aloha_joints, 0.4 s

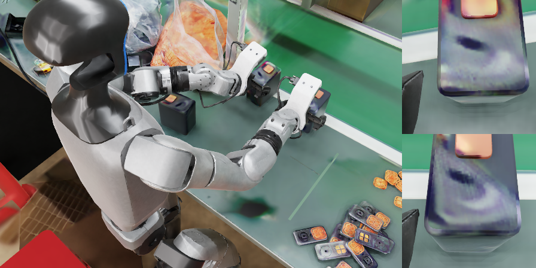R joints -48 -22 28 45 45 19 -9, 472 -154 80, 88 6 -48, 9 -100 2, 83. L joints -59 4 -38 47 -56 27 40, 455 7 84, 83 -1 -56, -3 -100 -2, 83. Camera -194 -421 825, 44 43 -79, 70 -71 0
[-1.037, 0.070, -0.670, 0.814, -0.973, 0.470, 0.696, 0.99, -0.841, -0.386, 0.491, 0.790, 0.783, 0.336, -0.150, 0.99]

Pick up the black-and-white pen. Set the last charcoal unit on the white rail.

[-0.813, 0.379, -0.554, -0.049, -1.280, 0.900, 0.984, 1.00, -0.571, -0.529, 0.359, -0.022, 1.049, 0.733, -0.622, 0.92]
